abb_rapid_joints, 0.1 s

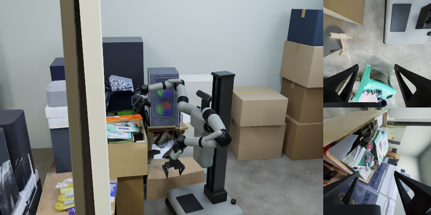R joints -29 114 -17 -108 -10 -58 7, 472 -310 339, 60 70 -39, 14 39 91, 89. L joints -56 74 -77 -142 -4 57 -56, 338 174 26, -1 -2 -100, -100 1 1, 90. Torso joints 329. Base. Camera 964 1657 1088, -32 -88 -34, -94 34 0
T_ROB_R: MoveAbsJ [-29.5,114.0,-17.1,-108.1,-9.7,-57.8,7.0], vmax, fine, tool0;
T_ROB_R: g_MoveTo 89.0;
T_ROB_L: MoveAbsJ [-56.5,73.6,-76.7,-142.1,-4.2,57.0,-56.5], vmax, fine, tool0;
T_ROB_L: g_MoveTo 89.6;
Set_torso [328.6];
Set_base [0.0,0.0,0.0];

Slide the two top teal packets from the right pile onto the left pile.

T_ROB_L: g_MoveTo 89.3;
Set_base [9.9,-1.7,0.6];
